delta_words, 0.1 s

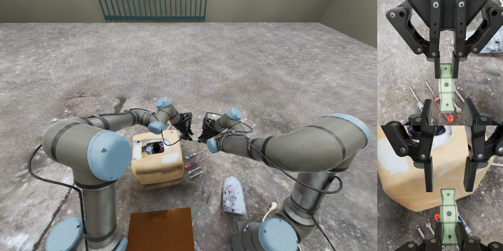R 101 811 585, -54 84 8, 14 0 99, 21. L 41 790 593, 54 84 -8, -14 -1 -99, 42. Camera 1191, 2 75 66, 100 -3 0

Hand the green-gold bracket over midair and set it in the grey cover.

R up 1 tipaway 0 close 21 L left 1 up 3 away 1 tipaway 0 open 1
